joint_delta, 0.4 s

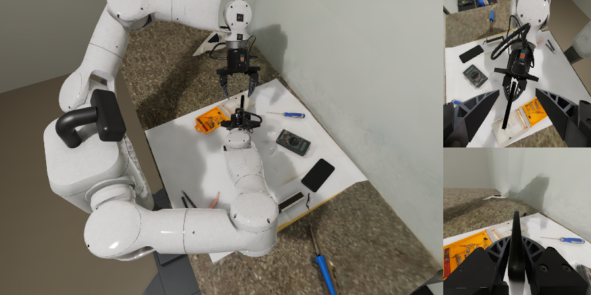R joints 4 -64 -32 -99 88 -4 -13, 484 135 105, 48 77 -41, 87 -48 11, 14. L joints 142 56 -134 -71 -66 0 -80, 462 135 236, -14 -46 -88, -96 29 0, 79. Camera 147 -402 919, 21 46 -86, 91 -42 0

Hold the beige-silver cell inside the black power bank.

R548478448428405556363486 L500500500500500500500501
